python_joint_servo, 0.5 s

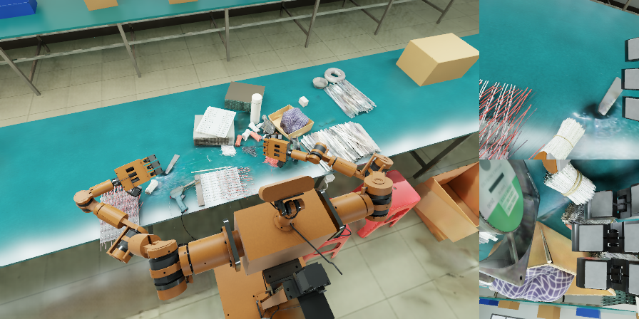R joints 150 -46 -156 -89 60 21 -57, 588 -326 30, 30 -82 -50, -92 -11 -37, 32, tips -134 -51 133, -140 -100 130, -104 -116 124, -83 -141 111. L joints -121 -57 -128 54 -87 -118 -56, 550 530 135, 38 39 -84, 87 -45 19, 96, tips -132 48 138, -189 155 122, -164 185 119, -136 209 108. Camera -209 223 1281, 53 -17 -83, -30 -95 1
right.servo_j([2.610, -0.811, -2.731, -1.559, 1.045, 0.368, -0.999])
right.gripper.move(0.032)
right.move_thumb(-0.134, -0.051, 0.133)
right.move_index(-0.140, -0.100, 0.130)
right.move_middle(-0.104, -0.116, 0.124)
right.move_ring(-0.083, -0.141, 0.111)
left.servo_j([-2.105, -1.002, -2.226, 0.950, -1.519, -2.056, -0.980])
left.gripper.move(0.096)
left.move_thumb(-0.132, 0.048, 0.138)
left.move_index(-0.189, 0.155, 0.122)
left.move_middle(-0.164, 0.185, 0.119)
left.move_ring(-0.136, 0.209, 0.108)

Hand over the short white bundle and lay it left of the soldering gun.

right.servo_j([2.609, -0.807, -2.733, -1.534, 1.202, 0.352, -1.165])
right.gripper.move(0.031)
right.move_thumb(-0.135, -0.051, 0.132)
right.move_index(-0.142, -0.101, 0.128)
right.move_middle(-0.105, -0.117, 0.125)
right.move_ring(-0.084, -0.143, 0.112)
left.servo_j([-2.099, -1.002, -2.230, 0.945, -1.523, -2.057, -0.975])
left.move_thumb(-0.131, 0.048, 0.138)
left.move_index(-0.188, 0.155, 0.122)
